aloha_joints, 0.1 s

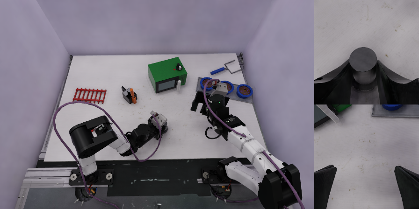R joints 20 58 35 -10 16 25, 306 -227 144, 86 2 -51, -11 -97 -22, 92. L joints -59 105 26 63 -13 -3, 245 -32 41, 68 -69 -27, -72 -70 -2, 37. Camera -168 3 941, 51 0 -86, -1 -100 0
[-1.036, 1.830, 0.459, 1.093, -0.226, -0.053, 0.40, 0.351, 1.006, 0.617, -0.181, 0.272, 0.429, 1.00]

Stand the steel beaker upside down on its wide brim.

[-1.042, 1.817, 0.450, 1.183, -0.242, -0.048, 0.00, 0.351, 1.006, 0.617, -0.181, 0.272, 0.429, 1.00]
